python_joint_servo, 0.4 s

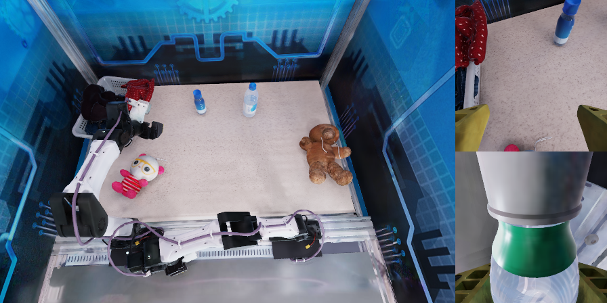R joints 100 139 118 -74 1 -9, -75 136 20, 3 -8 -100, 94 33 0, 55. L joints -3 81 65 -27 13 12, 399 241 199, 68 -27 -68, -36 -93 0, 84. Camera -144 -49 978, 46 -1 -89, -5 -100 -1
right.servo_j([1.739, 2.421, 2.055, -1.292, 0.014, -0.164])
right.gripper.move(0.055)
left.servo_j([-0.053, 1.422, 1.128, -0.472, 0.234, 0.210])
left.gripper.move(0.084)

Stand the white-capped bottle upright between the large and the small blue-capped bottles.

right.servo_j([1.734, 2.364, 2.193, -1.443, 0.030, -0.161])
right.gripper.move(0.051)
left.gripper.move(0.085)
